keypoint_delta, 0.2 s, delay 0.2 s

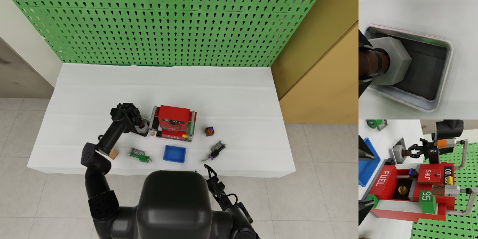R 136 1043 175, -52 17 84, 85 0 53, 54. L -255 1148 502, 18 98 1, 11 -3 99, 38. Camera 1249, 2 91 42, 100 -2 0

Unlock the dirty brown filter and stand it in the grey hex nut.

R500500500504500502496500498 L503520500496501461504498536
